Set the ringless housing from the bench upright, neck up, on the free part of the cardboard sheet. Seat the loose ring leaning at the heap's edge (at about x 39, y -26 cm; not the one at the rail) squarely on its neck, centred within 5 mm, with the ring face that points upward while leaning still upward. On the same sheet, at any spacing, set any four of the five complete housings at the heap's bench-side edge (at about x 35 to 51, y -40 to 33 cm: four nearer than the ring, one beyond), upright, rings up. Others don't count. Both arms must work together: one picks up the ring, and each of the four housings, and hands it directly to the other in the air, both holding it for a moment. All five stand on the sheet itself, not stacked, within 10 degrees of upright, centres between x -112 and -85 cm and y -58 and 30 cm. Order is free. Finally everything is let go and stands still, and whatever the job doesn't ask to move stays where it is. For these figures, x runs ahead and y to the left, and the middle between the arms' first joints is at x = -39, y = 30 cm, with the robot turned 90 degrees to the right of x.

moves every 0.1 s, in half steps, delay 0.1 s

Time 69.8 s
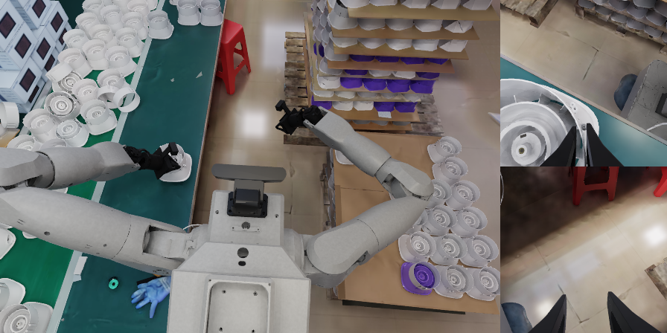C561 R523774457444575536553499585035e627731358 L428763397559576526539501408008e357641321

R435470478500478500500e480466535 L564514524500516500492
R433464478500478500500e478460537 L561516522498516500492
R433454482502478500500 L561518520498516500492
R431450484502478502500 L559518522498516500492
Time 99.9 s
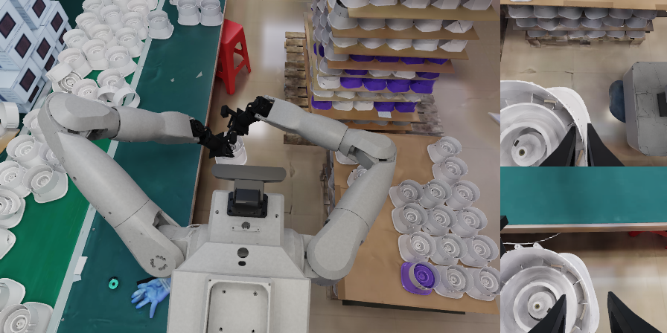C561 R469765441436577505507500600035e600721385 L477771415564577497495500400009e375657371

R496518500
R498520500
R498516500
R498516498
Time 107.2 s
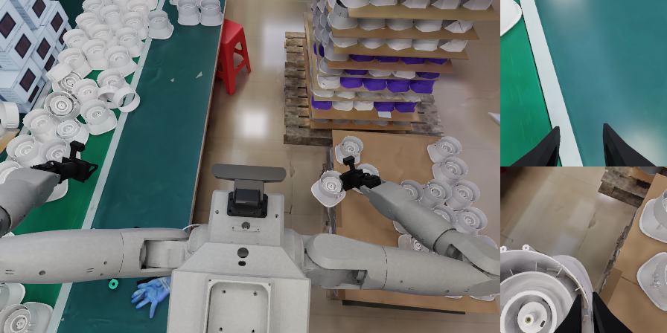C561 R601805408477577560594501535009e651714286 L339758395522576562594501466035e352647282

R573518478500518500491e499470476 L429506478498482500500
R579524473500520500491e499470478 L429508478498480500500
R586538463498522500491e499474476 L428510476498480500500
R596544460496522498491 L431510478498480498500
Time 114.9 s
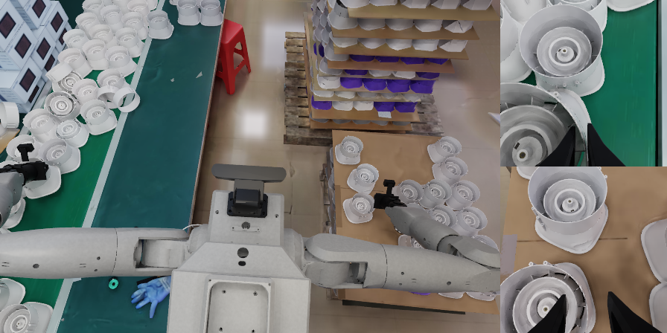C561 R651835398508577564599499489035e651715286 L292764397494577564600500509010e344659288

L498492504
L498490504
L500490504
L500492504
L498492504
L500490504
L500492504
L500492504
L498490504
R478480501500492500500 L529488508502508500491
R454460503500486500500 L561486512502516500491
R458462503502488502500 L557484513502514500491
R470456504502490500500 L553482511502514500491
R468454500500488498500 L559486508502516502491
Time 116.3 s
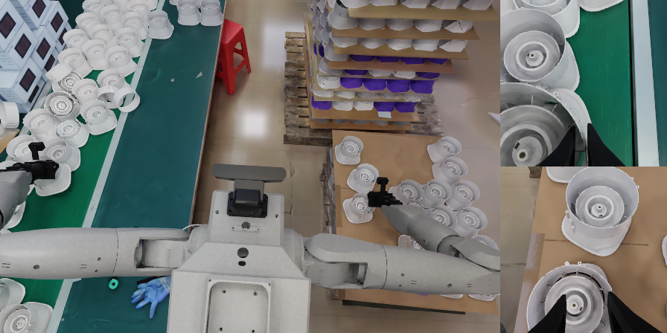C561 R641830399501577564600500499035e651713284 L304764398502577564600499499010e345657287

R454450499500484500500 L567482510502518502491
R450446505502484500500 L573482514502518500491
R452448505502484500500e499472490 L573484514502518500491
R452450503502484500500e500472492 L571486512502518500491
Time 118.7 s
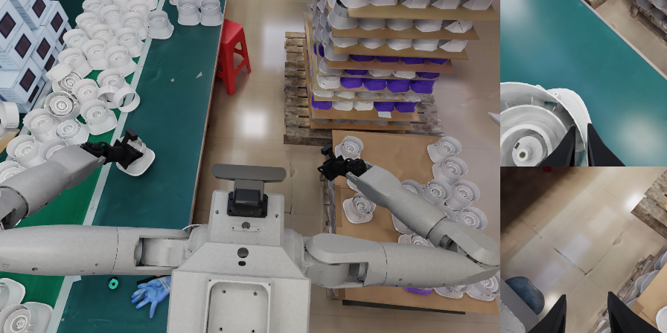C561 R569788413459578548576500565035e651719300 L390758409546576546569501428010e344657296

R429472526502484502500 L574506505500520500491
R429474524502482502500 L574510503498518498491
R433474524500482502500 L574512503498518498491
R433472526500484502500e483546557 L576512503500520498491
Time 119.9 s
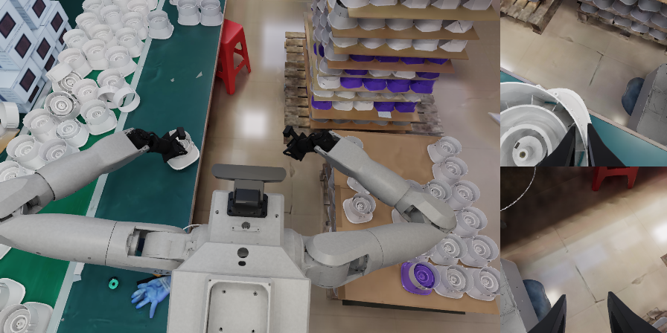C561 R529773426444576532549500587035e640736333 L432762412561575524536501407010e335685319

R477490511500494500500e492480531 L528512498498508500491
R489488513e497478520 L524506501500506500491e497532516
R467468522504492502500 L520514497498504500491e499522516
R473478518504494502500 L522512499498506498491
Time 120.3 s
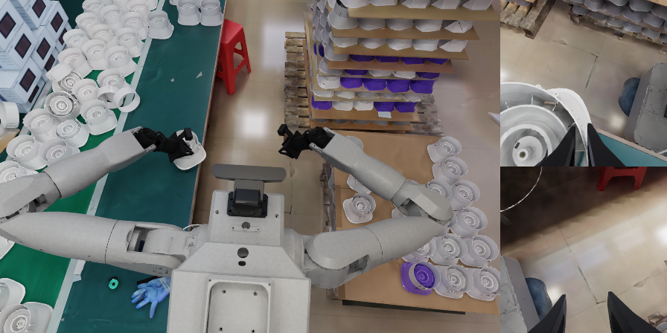C561 R526772427444577529546500589035e638735339 L437763413561576522532501405010e335690324

R481492509 L524510499498508498491
R472492508500492502500e490482529 L528510498498508500491
R482496507498494500500e493476524 L530510500498508502491
R461476520500490500500e481476545 L536512500498510502491
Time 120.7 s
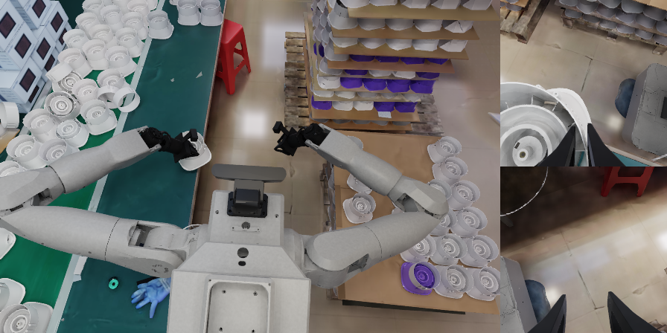C561 R522774427443578525543502590035e636733344 L443763412563576518526501404010e337688330

R465464522504492504500 L532512500498510502491
R453470523504488502500 L542514501500512500491
R469488510502492502500 L534510502500510500491
R467490518500492500500e480476537 L544512503498512500491
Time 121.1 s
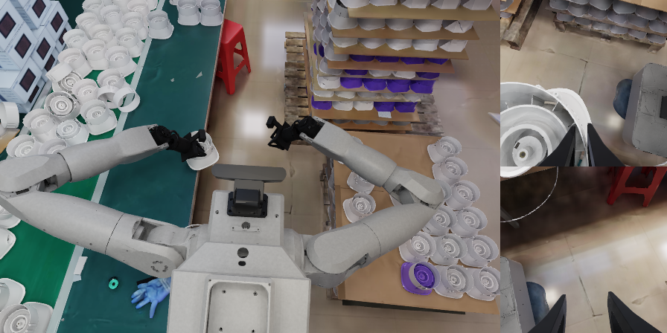C561 R514767431440577524536500593035e632730352 L451765413564576513519501402010e342681340

R447480517500486500500e469468554 L558512504498516502491
R432466528502482502500e456464571 L573514508500520502491
R422450535506482504500 L570518502500522502491
R428460528504482502500 L568518502498520502491
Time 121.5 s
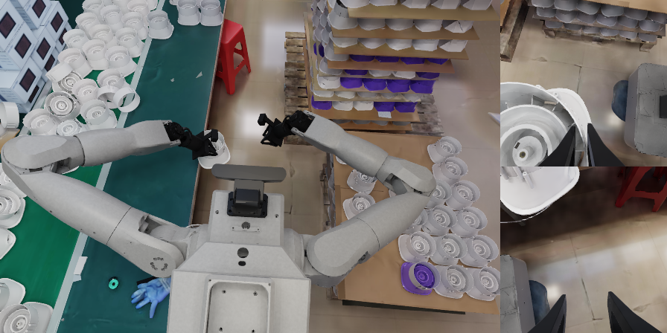C561 R503763434438577517526500596035e626726362 L464766414565576505506501400010e352673354

R431474526502484500500 L566516504498518502491e575456578
R435478522500484500500 L562514506500516500491e578454571
R457484513500490502500e470464536 L542506503500512502491e561458546
R467484514502492502500e476460528 L522500505502506502491
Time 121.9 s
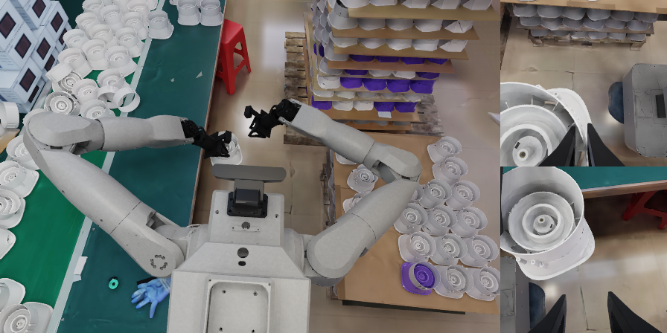C561 R490761437437577509516501599035e617722372 L475769414565576497496500400010e362668365

R471476518502492502500 L508498504
R471474524504494502500 L504498506500502498491e520478507
R469484514502494502500 L506498506e527472508
R472488504500492502500 L506496506
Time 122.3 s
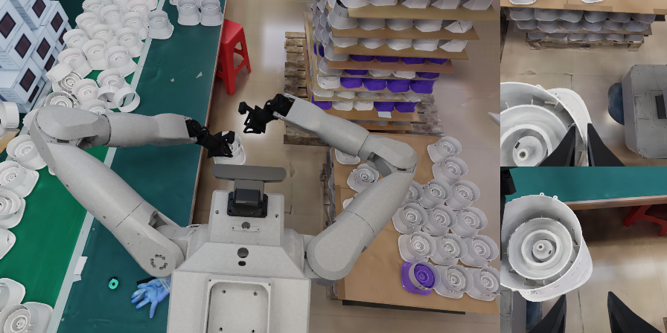C561 R486758440436577507512500599035e613717377 L475771414565576496496499400010e367664368

R480492507e485482515 L510488505
R487490511502498500500e487480513 L506490504
R489490509500496500500 L502494504e520474503
R487490509 L502494504e526468504
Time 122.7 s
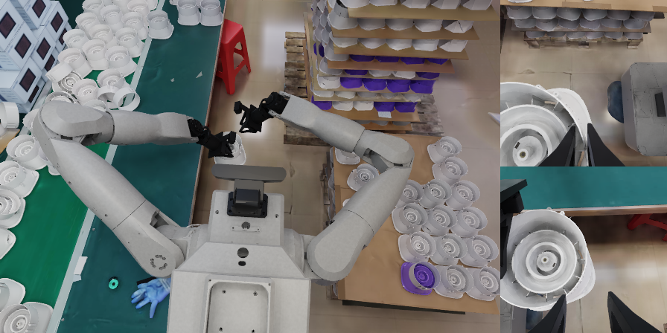C561 R483757440436577505509501600035e610715379 L476770414566575496495499400010e370662369

R485490509502496502500 L504494504
R490494505 L508488506
R494496502 L504492506
R500498504 L500494504e506490500
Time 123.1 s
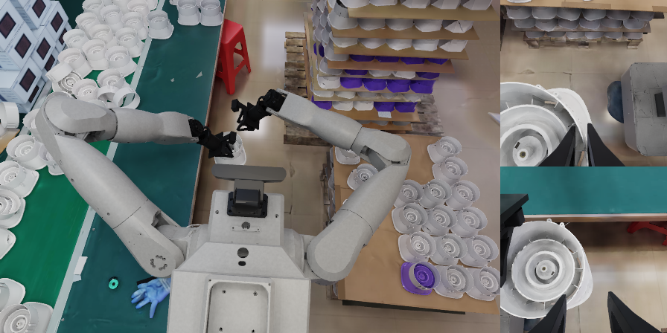C561 R481756441436577505507500600035e608714381 L477770414565576496494499400010e372659370

R500498504 L500494504e506490500
L502492506
L504492504
L504492506
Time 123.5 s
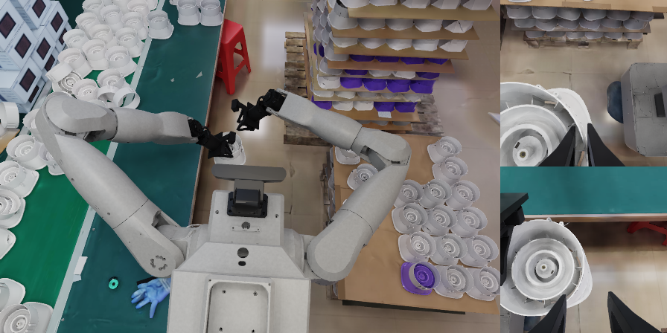C561 R481756441436577505507500600035e608714381 L476770414565576496495499400010e373658370

L502492506
L502492504
L502492504
L504492504
L502494504
L502494504
L502494504
L502494504
L502494504
R474516498 L502494504
R452530497 L502494504
R451530493 L502498502
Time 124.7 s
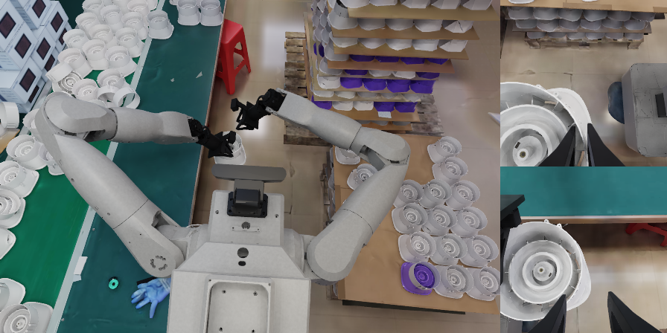C561 R477756443436576507508498600035e606715382 L476769414565576496495500400010e373658369

R457536487
R467534492
R474534498
R480530497
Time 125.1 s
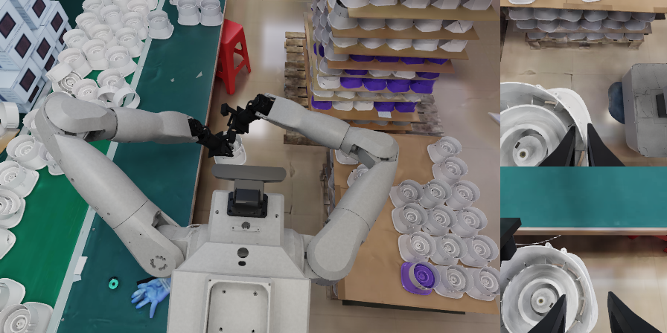C561 R470762441436576505506499600035e600719385 L477769414565576496495500400010e373658369

R488526499
R490522497
R494520500
R496520500
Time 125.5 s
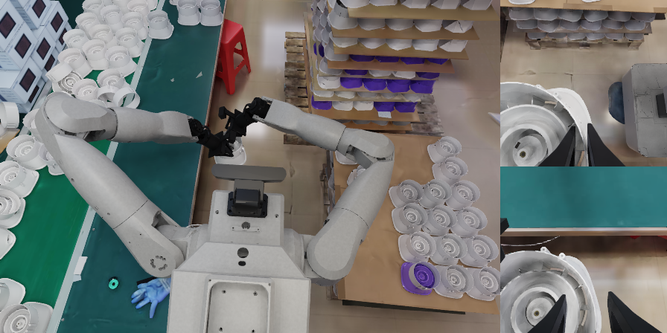C561 R468766441436576504506500600035e598721386 L477769414565576496495500400010e373658369

R498516500
R498516500
R498516502
R498512502
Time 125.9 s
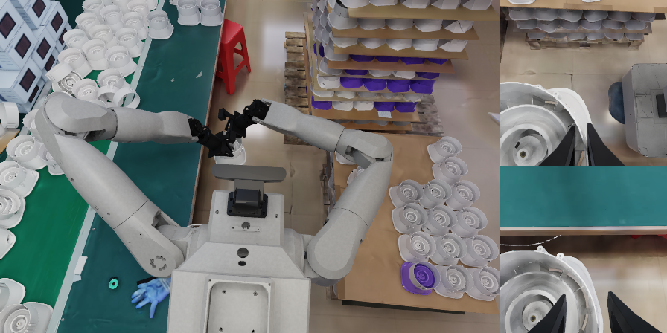C561 R467769441436576504506500600035e598722386 L477769415565576496495500400010e373658370

R500508500500500500465
R500504500500500500465
R500502500500502500479
R502504496498500500490
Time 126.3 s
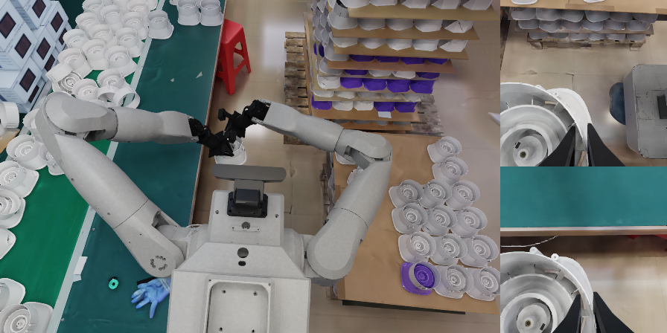C561 R467769442435576506508498600010e598723386 L477769415565576498496500400010e373658370

R504504496498500498490
R502504494498500498490
R502504496
R502502496
R502502496
R502502496
R502502496
R502502496
R502502496
R502502496
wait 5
L500500502502500500527
L500498502502500500527
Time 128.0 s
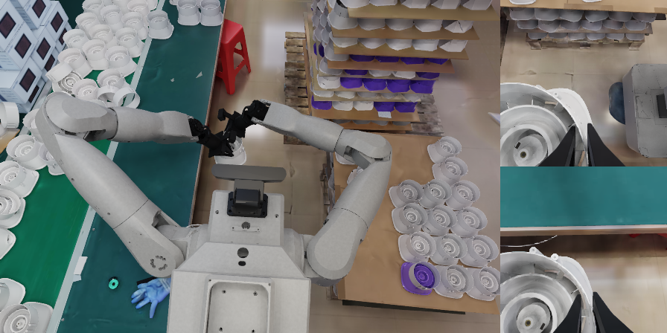C561 R467770441436577505507499600010e597723386 L477769415565576497494501400014e373658370

L500498502500498500521
R500498508
R500494508
R500494506
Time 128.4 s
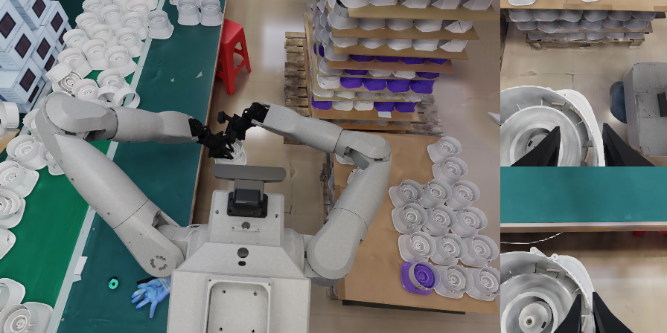C561 R467772439437577504506501600010e598723386 L477769415565576497494501400035e373657370

R500494506
R498494506
R498492506
R508510506500504502491 L490472503500492500500
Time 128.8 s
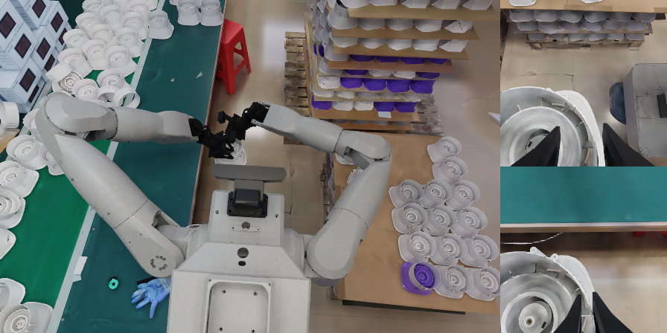C561 R467772440436577504506501600010e598724386 L477769415565576497494501400035e372657368

R516526505500508502491 L480444503500484500500
R512522503500508500491 L484446505502486500500
R538520496498510500491 L470458506502488500500
R562510494500512500491 L448470503500484500500
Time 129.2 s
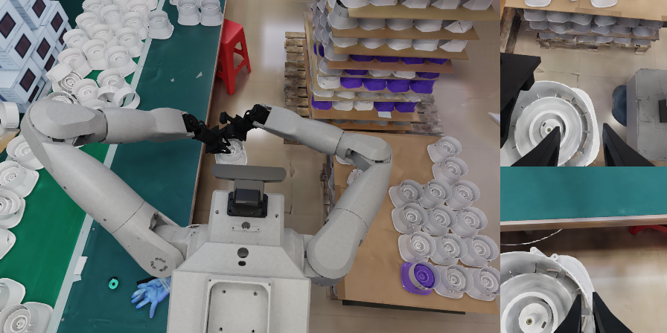C561 R469776440436577507511500599010e601726383 L473760417565576504504502400035e367654360

R580506497500514500491 L434468502500482500500
R586510505502518500491 L436462506502482498500
R582510499500518500491 L436464506502484498500
R573510488498514500491 L436470502500484498500
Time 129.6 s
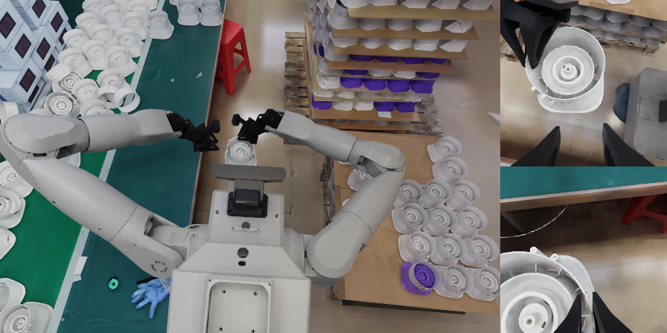C561 R485776440437576515522499598010e612727375 L459755417564576511516501401035e359654348

R573516482498514500491 L434476504502482498500
R575514479500516500491 L432480502502482500500
R573512478500516500491 L434484502502482500500
R573514474500516500491 L434486504502482500500e460528434
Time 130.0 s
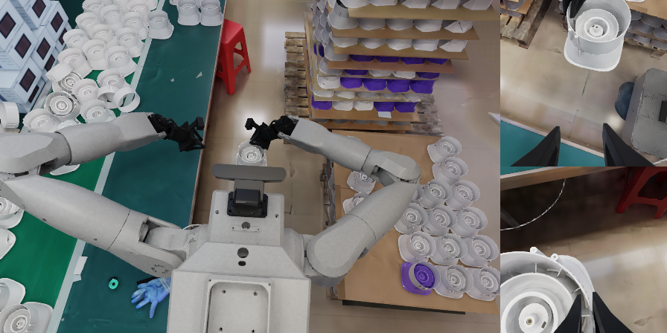C561 R498779436439577520531500595010e622728365 L444752418562576519530500404035e351657335

R570514470500516500491 L434490502502482498500e462528434
R568516466500516500491 L434494502502482498500
R568516466500516500491 L434494502502484500500
R568516464500516500491 L434490502504484500500
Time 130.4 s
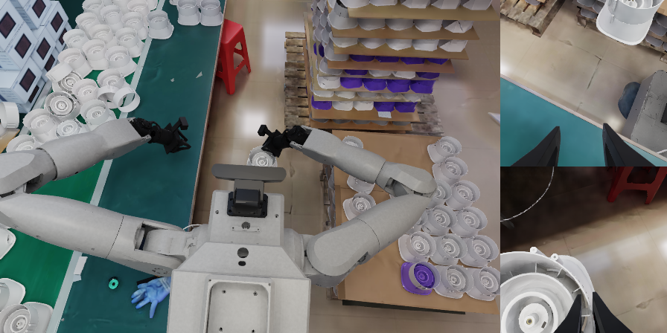C561 R511782429442577527541499591010e632729353 L430753417559576526542499409035e345660323

R568514464500514500491 L432492504504484500500
R566514464500514502491 L430494504502484500500
R568514466500516502491 L432492506502482500500
R566514464500516500491 L428492506504482500500e497494456
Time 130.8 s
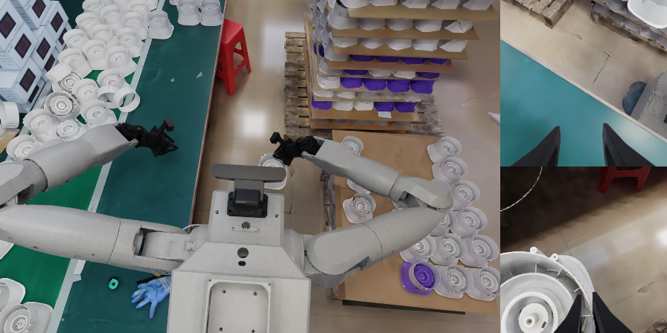C561 R524785422444577532550499587010e640728339 L417754416556576533552498415035e344659314

R566516462500516500491 L428494506504484502500e499494458
R566516462500514502491 L428494506502482502500
R566516464500514502491 L428496504502482500500
R570516464500516500491 L426496505502482500500
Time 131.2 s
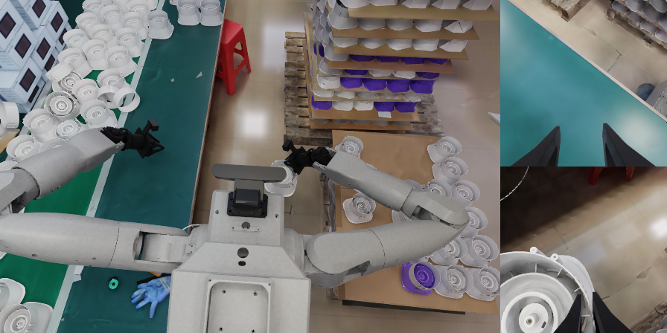C561 R536788415447577537558500582010e645726325 L403754416552576540562499422035e344657307

R568516464500516500491 L424498505502482502500
R564514462500516500491 L426498505502484502500
R566514464500516500491 L426498505502484502500
R566514462500516500491 L424498505502482502500
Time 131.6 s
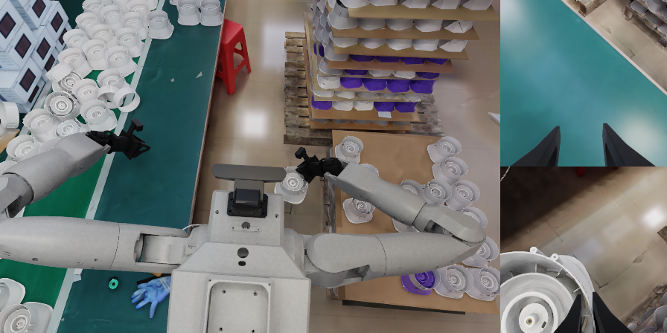C561 R549791408452577543566500575010e649723310 L388755417546576546571500430035e345655302

R566514462500516500491 L426500503500482500500
R566516462500516500491 L426502501500484500500
R566516462500516500491 L424500503502484502500
R566514464500516500491 L426502501502484502500
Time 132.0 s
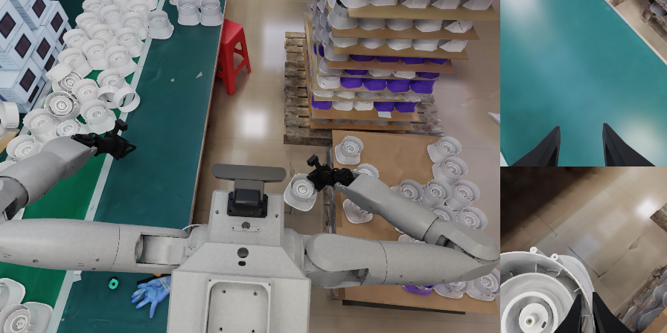C561 R561795401456577547573501568010e651718296 L373756417540576551579500439035e346654299

R568514464502516500491 L426500503500482500500
R568514464502514498491 L424502501500480500500
R568514462500514498491e496454442 L424502501500480502500e495508484
R566514462500516500491e495450448 L426504499500480502500e495510484
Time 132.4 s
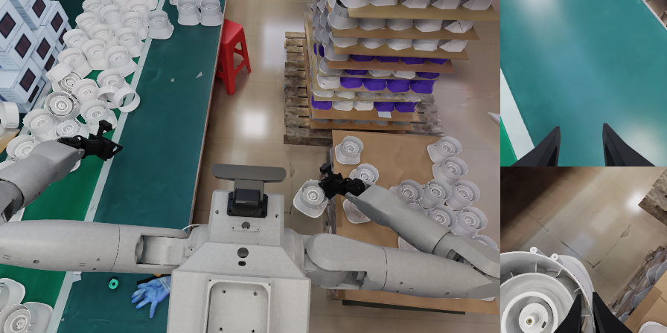C561 R574797394462577551580500560009e651713283 L358757416533576556586500449035e346654297

R571518456500518500491e493444444 L426500503502478500500
R581528443498520502491e490440438 L428504502502478500500
R592530436496522500491e486438433 L426508499500480500500
R593526442498520498491e484442441 L426508499500480500500
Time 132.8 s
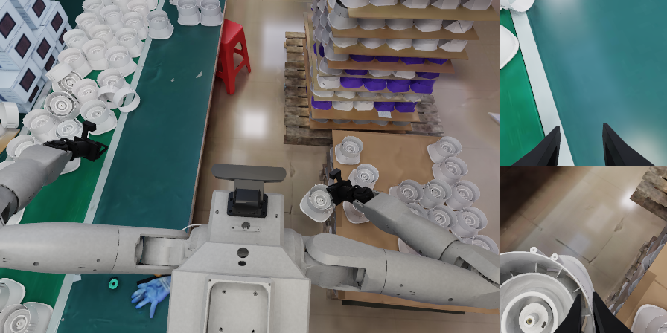C561 R584800387465576554585501553009e650705275 L344757417524576561593500463035e345655295

R579520455500518496491 L426506499500478500500
R568516464500516498491 L428508498500478500500
R564514464500514500491 L426506501500480500500
R564512464500514500491 L426508499498480500500
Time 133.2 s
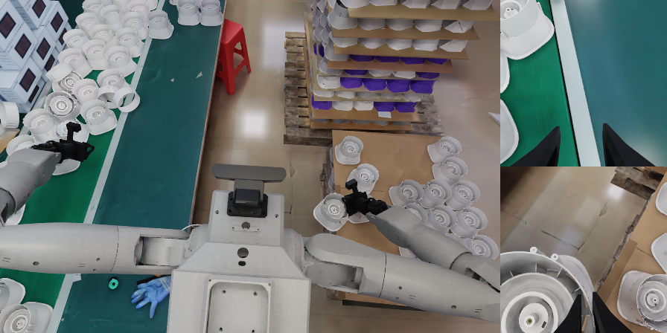C561 R597803379472576558590500544009e647696266 L329758417515575564597500477035e344657295

R572514462500516498491e487454481 L426510499498480500500
R572514462500518498491e487452487 L426512497500480500500
R570518458500516500491 L426512497500480502500
R571520452498516498491 L428514494498478500500
